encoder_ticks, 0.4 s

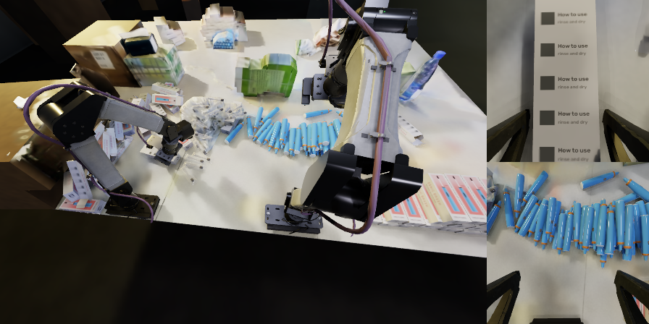R joints -12 74 91 -79 -6 -11, 273 -353 326, 48 -1 -88, -1 -100 0, 90. L joints -31 105 49 -44 -28 -110, 240 257 21, 11 49 -87, 97 -24 -1, 70. Camera -157 -176 656, 52 9 -85, 10 -99 -5
1907,2887,3085,1147,1983,1925,90,1691,3237,2600,1543,1726,793,70

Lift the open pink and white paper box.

1907,2887,3085,1147,1983,1925,90,1691,3237,2600,1543,1726,793,61
